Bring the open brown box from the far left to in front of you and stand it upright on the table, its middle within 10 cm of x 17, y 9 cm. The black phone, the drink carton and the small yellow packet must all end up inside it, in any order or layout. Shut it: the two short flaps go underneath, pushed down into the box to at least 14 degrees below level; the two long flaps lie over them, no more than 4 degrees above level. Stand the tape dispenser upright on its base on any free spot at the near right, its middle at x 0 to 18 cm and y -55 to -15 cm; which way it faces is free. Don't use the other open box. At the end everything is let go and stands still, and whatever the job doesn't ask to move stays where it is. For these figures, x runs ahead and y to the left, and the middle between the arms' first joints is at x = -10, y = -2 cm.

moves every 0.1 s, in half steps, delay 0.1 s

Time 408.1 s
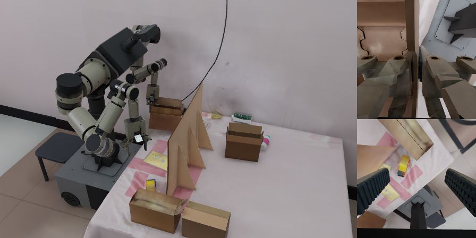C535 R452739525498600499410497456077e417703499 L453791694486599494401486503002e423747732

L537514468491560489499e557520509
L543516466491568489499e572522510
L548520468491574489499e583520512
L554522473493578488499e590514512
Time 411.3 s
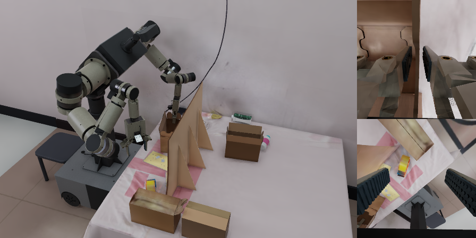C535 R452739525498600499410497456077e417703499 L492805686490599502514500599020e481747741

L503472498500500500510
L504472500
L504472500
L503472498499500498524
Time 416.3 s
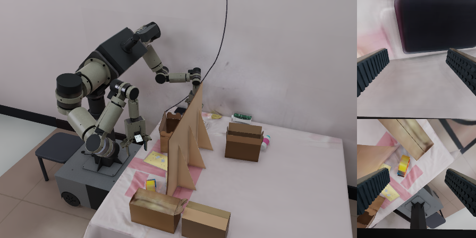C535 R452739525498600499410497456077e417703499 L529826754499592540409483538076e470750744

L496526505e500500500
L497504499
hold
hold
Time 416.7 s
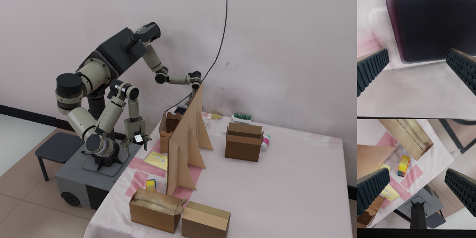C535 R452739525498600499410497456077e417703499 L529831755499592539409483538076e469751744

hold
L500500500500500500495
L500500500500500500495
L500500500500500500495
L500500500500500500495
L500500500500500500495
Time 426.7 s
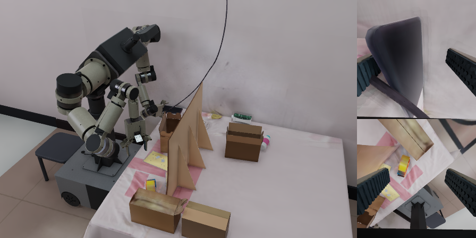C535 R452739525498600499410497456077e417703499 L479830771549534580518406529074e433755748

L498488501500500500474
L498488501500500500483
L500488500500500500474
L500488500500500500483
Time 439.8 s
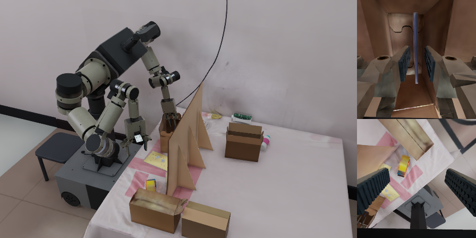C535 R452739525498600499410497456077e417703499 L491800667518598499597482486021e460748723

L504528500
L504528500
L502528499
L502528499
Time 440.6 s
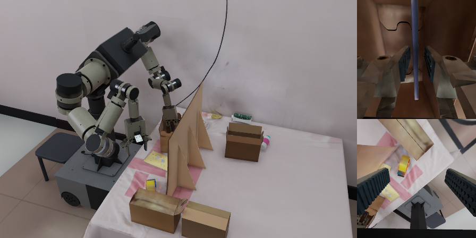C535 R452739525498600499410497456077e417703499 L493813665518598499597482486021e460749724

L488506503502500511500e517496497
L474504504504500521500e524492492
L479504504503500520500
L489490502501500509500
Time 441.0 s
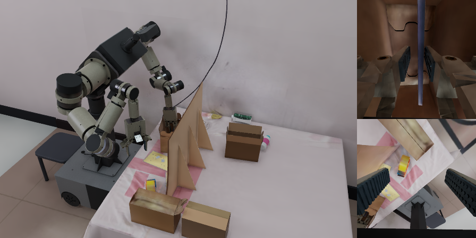C535 R452739525498600499410497456077e417703499 L489814666506600500599494485021e462748724

L498476501
L502472499
L502472499
L502472499
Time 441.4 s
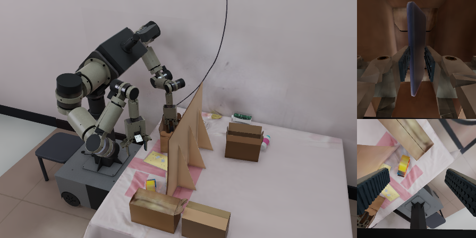C535 R452739525498600499410497456077e417703499 L489809666506600501599495486021e463747723

L502472499
L502472499
L501476497
L501476497500500500514
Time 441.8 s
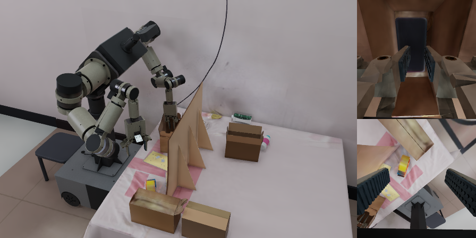C535 R452739525498600499410497456077e417703499 L489803666506600501599495486021e465746721

L502472499500500500514
L502472499500500500509e521492496
L500472500e521492496
L503472501
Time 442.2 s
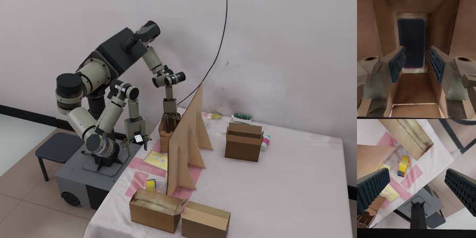C535 R452739525498600499410497456077e417703499 L489797666505600501599495485034e468745720

L502472499
L502472499
L502472499
L502484499
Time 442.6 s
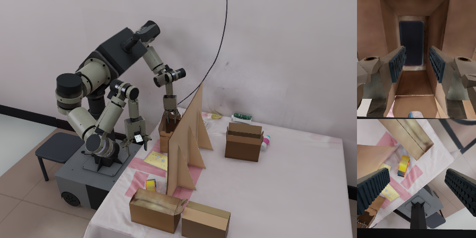C535 R452739525498600499410497456077e417703499 L489791666505600501599495485034e470743718

L502496499
hold
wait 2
L501496490494500499500e490502499
L508480464480498494500e469506496
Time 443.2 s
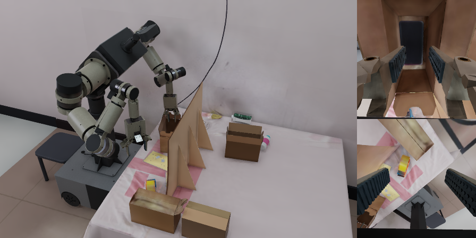C535 R452739525498600499410497456077e417703499 L490790665506600499599494486034e467743717

L522460444467492488500e441510492
L546444448460484480500e420508488
L569438483460474478500e407504490
L590446538472462477500e404498489
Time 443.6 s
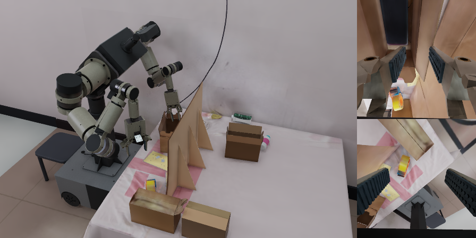C535 R452739525498600499410497456077e417703499 L501778656523594473597477502034e454744716

L594466595485454479500e409490490
L577486631498456482500e420486493
L547502633508464490500e439486493
L521506591507478496500e465490496
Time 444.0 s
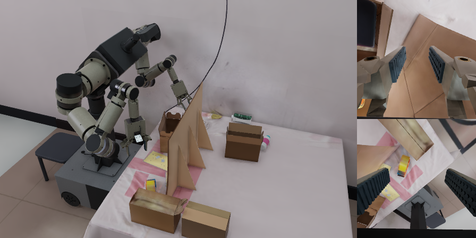C535 R452739525498600499410497456077e417703499 L518774681543588481588464532034e438742714

L505504535502490499500e486496500
L499502506
hold
hold
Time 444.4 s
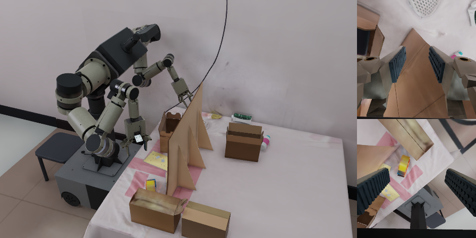C535 R452739525498600499410497456077e417703499 L519774685544588483586463535034e435742714

hold
L508504505e504500500
L528518515503492498500e513504502
L555534532507484496500e524506504
L579548548508478495500e535508507
L595558561508472495500e543510509
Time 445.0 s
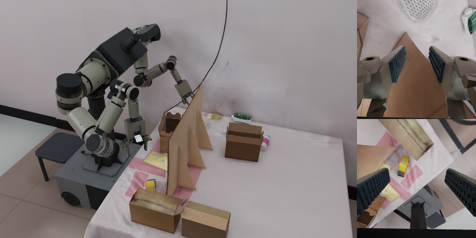C535 R452739525498600499410497456077e417703499 L528780690547587490582460541034e438742715

L606564573509468492500e550510512
L614570582509468488500e553510514
L615572586506470487500e555508517
L610572587503470486500e561506519
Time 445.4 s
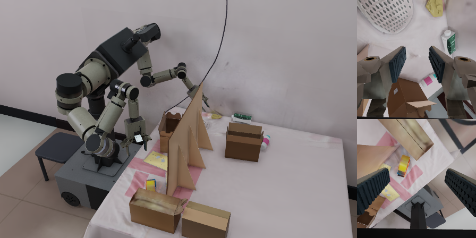C535 R452739525498600499410497456077e417703499 L555796709555583509565450558034e451744718

L607568582500472486500e564502519
L597564574498474485500e564500519
L589558560493478485500e560498521
L578550546491484485500e556496522
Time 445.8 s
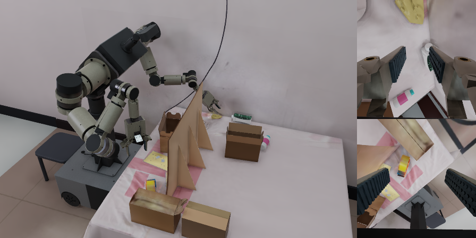C535 R452739525498600499410497456077e417703499 L577810724562576519546445570034e463744722

L565542533489486486500e548494520
L553534521485488488500e543492516
L544524510486492490500e535492514
L531518504491494494500e526494512
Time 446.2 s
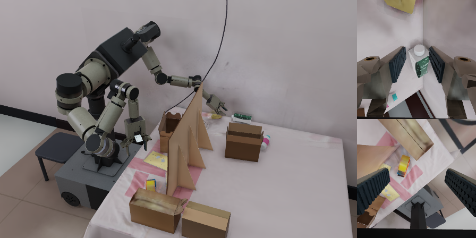C535 R452739525498600499410497456077e417703499 L589817729568571517534449579034e472743726

L518508503495498496500e516496507
L506502501e504500502
hold
hold
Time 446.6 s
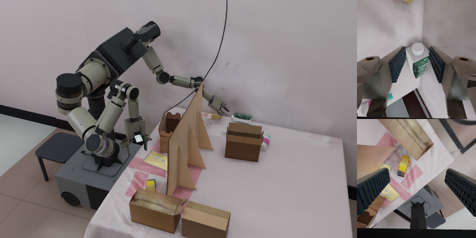C535 R452739525498600499410497456077e417703499 L591818729569571516532450580034e475743727

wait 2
L504502502e506498501
L512510504502498499500e519496507
L520518506e533492515
L528522506501498497500e543488520
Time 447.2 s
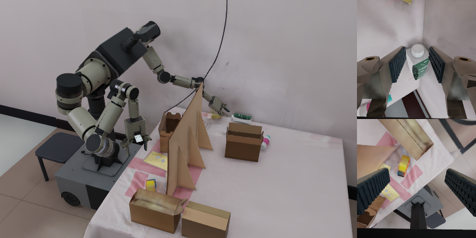C535 R452739525498600499410497456077e417703499 L593821730569570518531449580034e479742729

L530524507e550484523
L528522506499502498500e549482526
L522518505e541482524
L515516502498502497500e535484518
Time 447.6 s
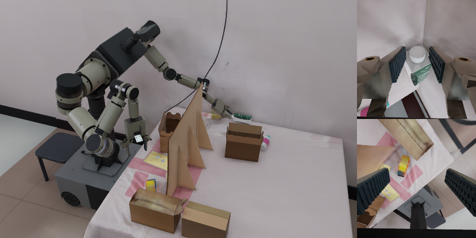C535 R452739525498600499410497456077e417703499 L598826731570569517530449581034e487739733

L511508503e521490511
L503502501e508496505
hold
hold
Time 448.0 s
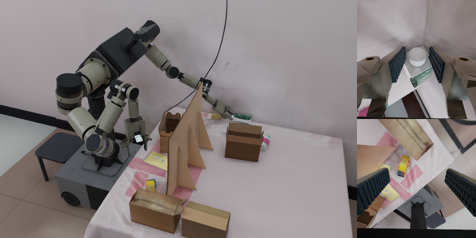C535 R452739525498600499410497456077e417703499 L600827731571568516530450581034e491737735

hold
hold
L500500500498500501480
L500502500498500501480
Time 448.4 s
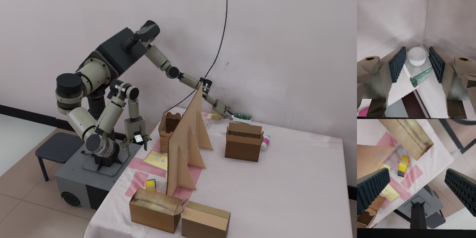C535 R452739525498600499410497456077e417703499 L600827731571569516530450581028e491737735

L500502500500500500487
L500498500500500500490
L500498500500500500490
L500500500500500500490
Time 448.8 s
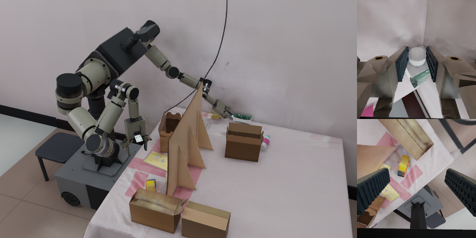C535 R452739525498600499410497456077e417703499 L599827731571569516530450581025e491737735

hold
hold
hold
hold
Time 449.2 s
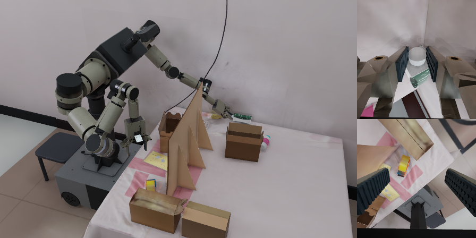C535 R452739525498600499410497456077e417703499 L600827731571569516530450581025e490737734

L491500485e494500487
L464500454500494500490e473502456
L443500439498488501490e455502436
L452496452500492500490e461500449
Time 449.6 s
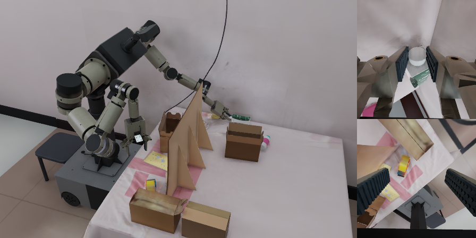C535 R452739525498600499410497456077e417703499 L595827726570569519527450582025e488737730

L477498479e482500478
L495500496
hold
hold
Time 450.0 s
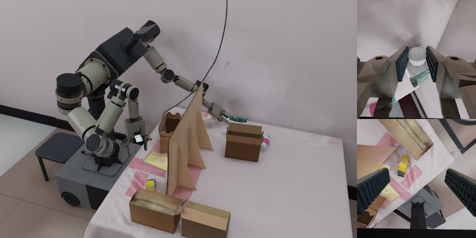C535 R452739525498600499410497456077e417703499 L590826722570569520525450583025e483737724

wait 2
L500500500500500500540
L500500500500500500540
L500500500500500500540
L500500500500500500524
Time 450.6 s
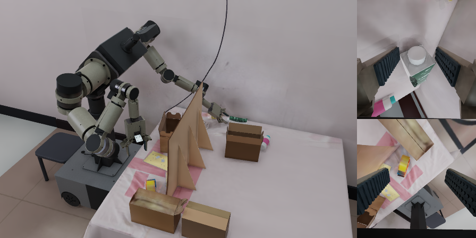C535 R452739525498600499410497456077e417703499 L590826722570569520525450583065e483737724

L500500500500500500511
hold
hold
hold
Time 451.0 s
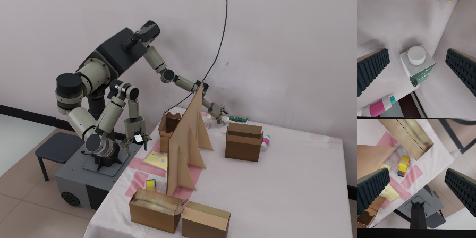C535 R452739525498600499410497456077e417703499 L590826722570569520525450583075e483737724

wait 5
L502500499e504498500
L503500498497498502500e507494500
L506500499493498504500e512492500
L511498498491498508500e514490500
L512498497488496507500e519486500
